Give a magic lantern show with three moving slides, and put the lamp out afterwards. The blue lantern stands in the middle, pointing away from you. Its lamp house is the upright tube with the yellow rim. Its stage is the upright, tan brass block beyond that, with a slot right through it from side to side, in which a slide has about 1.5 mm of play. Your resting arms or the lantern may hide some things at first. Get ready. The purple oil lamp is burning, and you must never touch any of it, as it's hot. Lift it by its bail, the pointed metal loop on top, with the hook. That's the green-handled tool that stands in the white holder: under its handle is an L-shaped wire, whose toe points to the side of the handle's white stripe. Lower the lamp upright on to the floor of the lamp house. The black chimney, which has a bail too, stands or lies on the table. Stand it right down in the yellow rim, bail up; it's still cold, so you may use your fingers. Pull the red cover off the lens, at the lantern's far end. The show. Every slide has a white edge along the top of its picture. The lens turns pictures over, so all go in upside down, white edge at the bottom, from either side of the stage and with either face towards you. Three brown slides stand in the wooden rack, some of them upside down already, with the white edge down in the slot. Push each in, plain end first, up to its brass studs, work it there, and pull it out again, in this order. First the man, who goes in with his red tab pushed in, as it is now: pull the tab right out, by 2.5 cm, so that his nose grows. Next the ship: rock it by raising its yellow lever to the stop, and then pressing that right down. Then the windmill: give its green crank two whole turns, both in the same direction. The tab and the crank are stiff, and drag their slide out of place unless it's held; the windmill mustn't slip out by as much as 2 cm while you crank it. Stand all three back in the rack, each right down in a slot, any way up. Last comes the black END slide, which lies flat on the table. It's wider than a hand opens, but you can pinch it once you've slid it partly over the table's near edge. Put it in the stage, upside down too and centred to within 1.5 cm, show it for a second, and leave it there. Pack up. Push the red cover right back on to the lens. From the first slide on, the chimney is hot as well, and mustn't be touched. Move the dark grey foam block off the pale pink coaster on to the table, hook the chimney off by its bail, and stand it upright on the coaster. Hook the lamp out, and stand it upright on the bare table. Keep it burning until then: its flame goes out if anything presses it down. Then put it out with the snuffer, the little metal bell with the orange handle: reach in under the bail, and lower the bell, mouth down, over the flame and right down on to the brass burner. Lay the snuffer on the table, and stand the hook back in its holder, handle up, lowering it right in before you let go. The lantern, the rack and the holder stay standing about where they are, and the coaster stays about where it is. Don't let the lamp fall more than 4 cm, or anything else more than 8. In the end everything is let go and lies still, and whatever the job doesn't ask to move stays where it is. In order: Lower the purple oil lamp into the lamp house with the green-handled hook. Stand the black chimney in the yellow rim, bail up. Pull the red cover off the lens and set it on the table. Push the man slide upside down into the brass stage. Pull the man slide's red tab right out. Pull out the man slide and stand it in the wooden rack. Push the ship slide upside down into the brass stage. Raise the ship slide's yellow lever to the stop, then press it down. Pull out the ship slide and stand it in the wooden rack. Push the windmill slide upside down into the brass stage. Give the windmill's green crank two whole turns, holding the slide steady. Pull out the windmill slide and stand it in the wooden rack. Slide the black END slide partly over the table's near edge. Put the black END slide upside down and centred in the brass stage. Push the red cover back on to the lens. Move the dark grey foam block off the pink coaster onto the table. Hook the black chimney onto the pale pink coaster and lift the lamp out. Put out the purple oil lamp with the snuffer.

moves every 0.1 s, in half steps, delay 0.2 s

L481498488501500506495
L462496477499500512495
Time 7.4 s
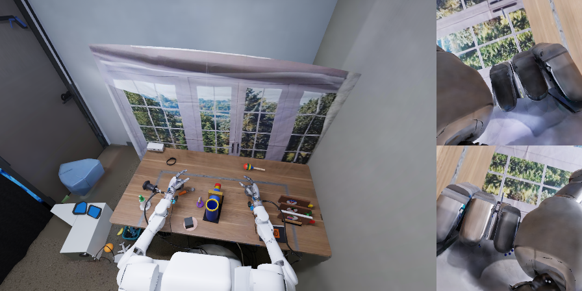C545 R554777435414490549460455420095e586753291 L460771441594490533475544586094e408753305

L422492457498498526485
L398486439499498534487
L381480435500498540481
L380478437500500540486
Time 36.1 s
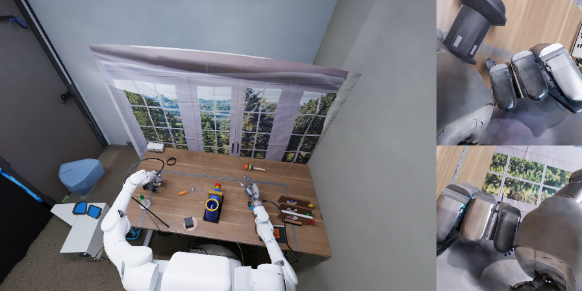C545 R554777435414490549460455420095e586753291 L390803440439579505533520592070e393718336

L494508501498500500460
L500498504500500500460
L500498502500500500462
L500498502500500500462
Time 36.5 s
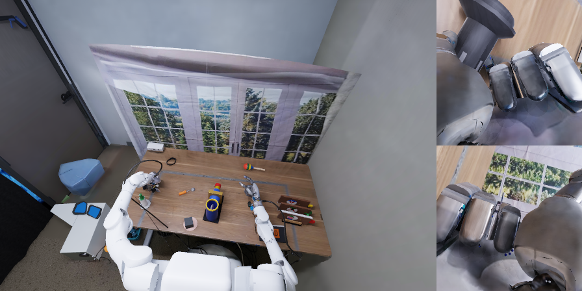C545 R554777435414490549460455420095e586753291 L387807440439579504533521592041e395718337

L500498502500500500462
L500476502
L500454500
L498440504
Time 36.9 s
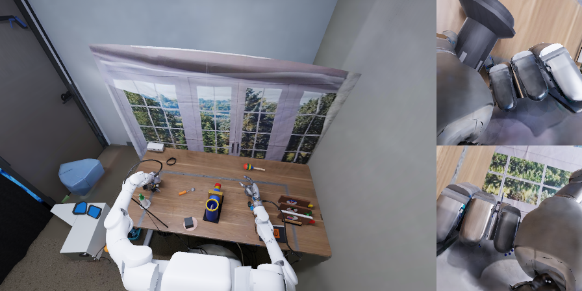C545 R554777435414490549460455420095e586753291 L387807440438579504533521592041e395717338

L496438502
L498462502
L496482504
hold
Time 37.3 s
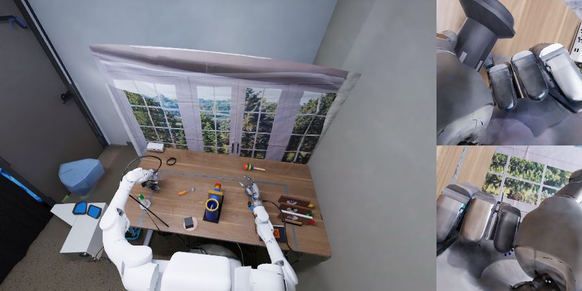C545 R554777435414490549460455420095e586753291 L387797440439579504533521592041e392715336

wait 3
L516490495501498494490
L533482489501494488490
L566466480504490478490
L590456472503486468490
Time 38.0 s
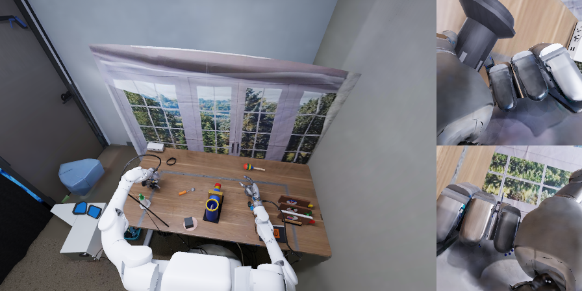C545 R554777435414490549460455420095e586753291 L389795440441581504532520593041e391715335

L601450465505484463490
L599450463505482463490
L600450457502482462490
L600450455502482462490
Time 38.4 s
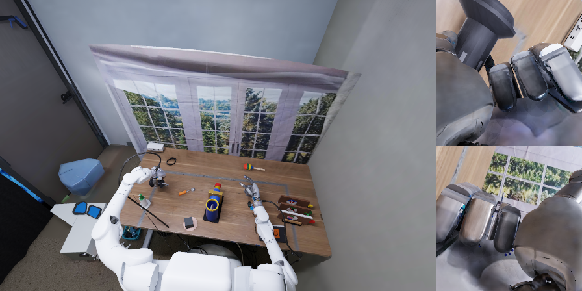C545 R554777435414490549460455420095e586753291 L408785435461592501525510596041e386718326

L598450455504482461490
L600450453504482461490
L600450449502482460490
L601448446502482458490
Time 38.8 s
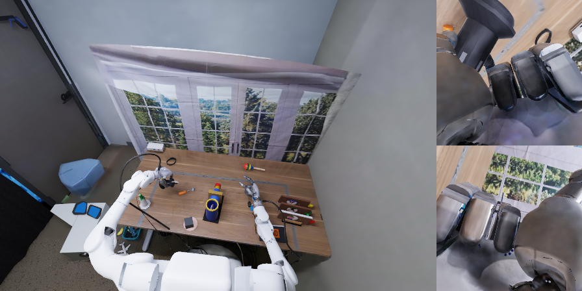C545 R554777435414490549460455420095e586753291 L428773428489599500513501599041e382722316

L601450444504482455490e496532440
L601450442506480455490e504542439
L599454441504480457490
L603456438504480455490
